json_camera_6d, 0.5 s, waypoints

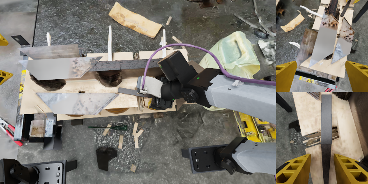R 50 17 585, -50 19 85, 16 -94 30, 40. L -360 -91 436, 56 2 83, 31 92 -23, 92. Camera 575, 4 -32 -95
{"right": {"position": [0.050, 0.017, 0.585], "rotation": [-0.854, -0.282, -0.438, 0.157, -0.941, 0.299], "gripper": 0.040}, "left": {"position": [-0.360, -0.091, 0.436], "rotation": [0.770, -0.384, -0.510, 0.310, 0.923, -0.227], "gripper": 0.092}}

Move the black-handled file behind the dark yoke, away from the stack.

{"right": {"position": [-0.002, 0.000, 0.582], "rotation": [-0.852, -0.301, -0.429, 0.176, -0.935, 0.307], "gripper": 0.040}, "left": {"position": [-0.360, -0.091, 0.436], "rotation": [0.770, -0.384, -0.510, 0.310, 0.923, -0.228], "gripper": 0.093}}
